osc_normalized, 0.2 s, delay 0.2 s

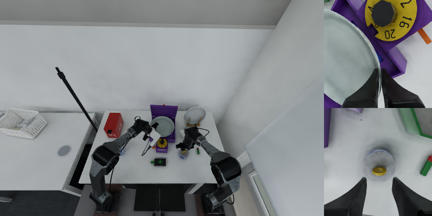R 282 -175 93, 0 0 -100, 24 -97 0, 36. L 387 43 109, 30 -26 -92, -68 61 -40, 3. Camera -96 -5 934, 66 -1 -75, 1 -100 2

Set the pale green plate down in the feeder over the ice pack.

[0.000, 0.000, 0.000, 0.000, 0.000, 0.000, 0.16, -0.002, 0.000, -0.002, 0.000, 0.000, 0.000, 1.00]
